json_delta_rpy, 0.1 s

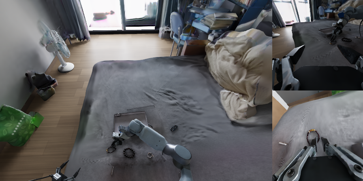R 459 234 27, -29 65 -70, 96 19 -23, 17. L 301 442 154, 88 -39 -26, -39 -92 2, 101. Camera 151 24 1113, 64 2 -76, 3 -100 0

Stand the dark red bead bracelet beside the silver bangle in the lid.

{"right": {"position": {"x": 0.2, "y": 0.6, "z": -1.5}, "rotation": {"roll": -0.1, "pitch": -0.2, "yaw": 0.0}, "grip": 0.17}}
